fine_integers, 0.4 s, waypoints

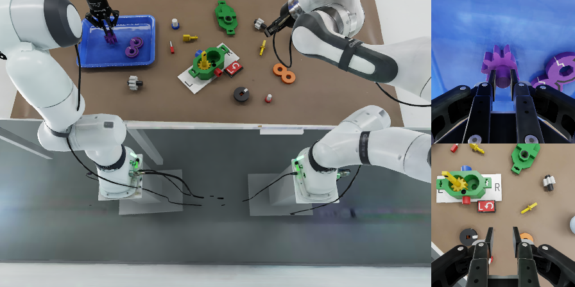R 367 -177 263, 30 29 -91, 66 -75 -2, 30. L 519 464 65, -26 -2 -97, 14 -99 -1, 20. Camera -281 14 1001, 31 -1 -95, 1 -100 1
36664,-17742,26291,-27265,-10286,-5911,2966,51864,46450,6512,31028,2177,-4132,2038

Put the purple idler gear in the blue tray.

36687,-17729,26304,-27267,-10286,-5911,3057,51663,46962,5977,30905,1843,-4118,3
